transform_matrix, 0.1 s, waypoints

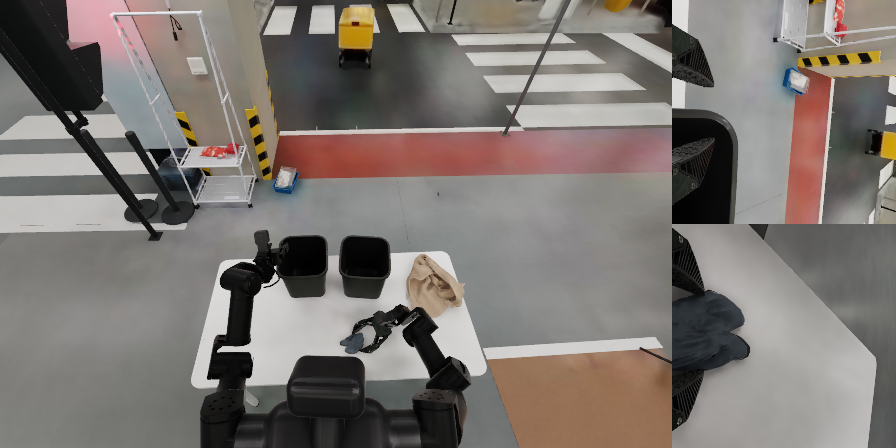R 365 -94 4, -28 78 -56, 94 35 1, 70. L 706 235 264, 84 -1 -54, 4 -100 8, 49. Camera -51 -27 1299, 64 0 -77, -1 -100 -2
right matrix: -0.207 0.936 -0.284 0.365 0.520 0.351 0.778 -0.094 0.828 0.013 -0.560 0.004; gripper: 0.070
left matrix: 0.538 0.036 0.842 0.706 0.089 -0.996 -0.015 0.235 0.838 0.083 -0.539 0.264; gripper: 0.049

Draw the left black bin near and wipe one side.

right matrix: -0.196 0.939 -0.284 0.365 0.536 0.345 0.771 -0.095 0.821 -0.001 -0.571 0.008; gripper: 0.029
left matrix: 0.527 0.029 0.850 0.706 0.084 -0.996 -0.018 0.235 0.846 0.081 -0.527 0.264
